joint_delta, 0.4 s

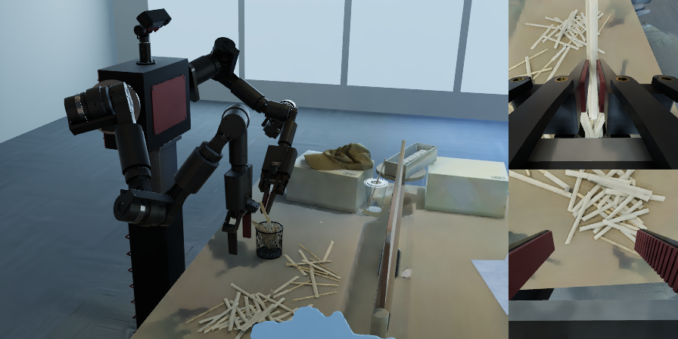R joints -69 60 127 -110 45 143 16, 446 -434 181, 0 2 -100, -1 -100 -2, 86. L joints 26 86 -42 -76 -68 52 16, 423 -161 174, -1 -77 -64, -100 0 1, 9. Camera 943 -1675 885, -32 88 -34, 94 35 0

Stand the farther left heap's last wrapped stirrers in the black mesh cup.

L545495494494502455538495
